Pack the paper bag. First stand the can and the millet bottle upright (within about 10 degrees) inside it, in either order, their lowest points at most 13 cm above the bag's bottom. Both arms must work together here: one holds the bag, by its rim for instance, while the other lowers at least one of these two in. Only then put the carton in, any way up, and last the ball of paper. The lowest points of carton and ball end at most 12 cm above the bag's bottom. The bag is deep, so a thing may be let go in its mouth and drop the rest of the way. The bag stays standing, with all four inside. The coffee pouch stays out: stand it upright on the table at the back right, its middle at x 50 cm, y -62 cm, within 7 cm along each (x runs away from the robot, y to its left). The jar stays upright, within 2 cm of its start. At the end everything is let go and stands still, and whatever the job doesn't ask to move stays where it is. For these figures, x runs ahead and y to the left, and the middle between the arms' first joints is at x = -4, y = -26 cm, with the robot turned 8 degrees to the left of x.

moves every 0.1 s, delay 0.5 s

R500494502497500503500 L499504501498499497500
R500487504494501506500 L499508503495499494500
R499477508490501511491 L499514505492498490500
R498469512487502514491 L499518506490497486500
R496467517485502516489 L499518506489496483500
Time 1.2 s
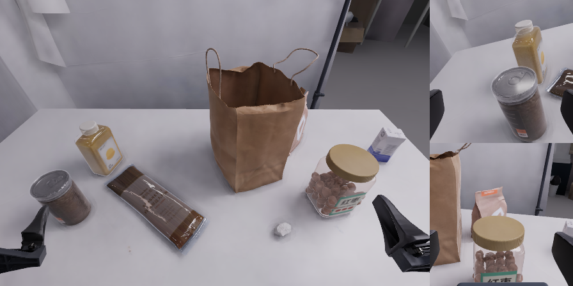C542 R568568295492503600600497508100 L411577296479520596593534513100

R495468521485502517494 L500516507489496483500
R493471525485501518491 L500513508491496483500
R491472528485501518493 L500512509492496483500
R490474532485500518490 L500508509494496484500
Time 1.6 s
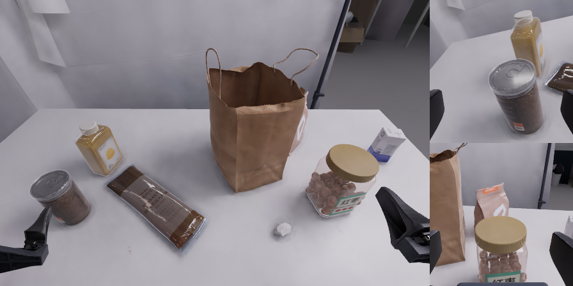C542 R568563297492512599600506508092 L411581297479529593595528512100

R489475535486500517494 L499504509496496486500
R492483525491499512500 L499498508499497491500
R492485526492499511493 L499494506501499495500
R491485530490498512493 L499492504503499497500
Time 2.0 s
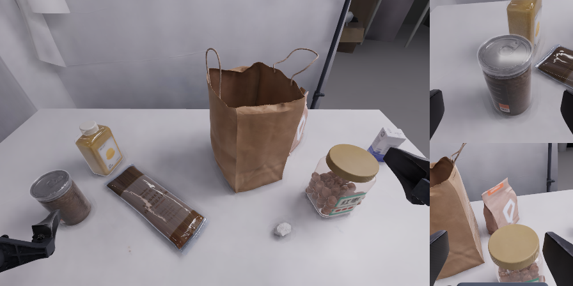C542 R565554305489527596596526503080 L411588299482546587598513513100

R491486527492499510500 L499492503503500498500
R491487530492498511494 L499493503
R490488534491498512494 L499493503
R491489530492498511500 L499494503
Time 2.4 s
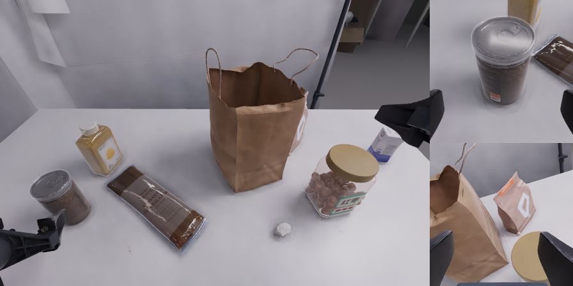C542 R563547314484538591591542499071 L411591300485553583599503516100

R491490533492498512493 L499496502
R491492536491498513493 L499498501
R491491533493498512500
R492493532494498512493
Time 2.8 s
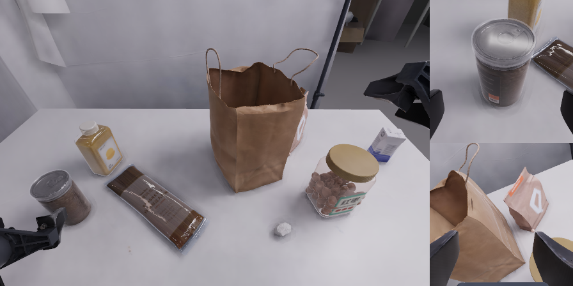C542 R560544324477545586585553495062 L411590300485552584599501517100

R493495530494498511493
R494495529495498510500
R495496524495498509500
R496496516497499506500
